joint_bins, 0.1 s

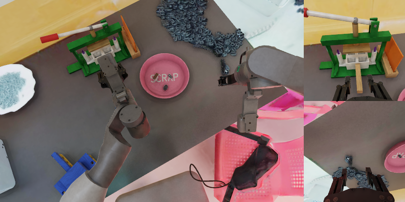R joints 119 75 -129 -116 -27 -29 64, 389 -332 132, 27 -8 -96, 25 97 -1, 39. L joints -31 1 52 -84 -49 23 67, 576 1 107, 91 11 -41, 11 -99 0, 36. Camera 168 -52 855, 32 -5 -95, -32 -95 -6

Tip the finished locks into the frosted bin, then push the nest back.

128 128 128 128 128 128 128 140 128 128 128 128 128 128 128 129
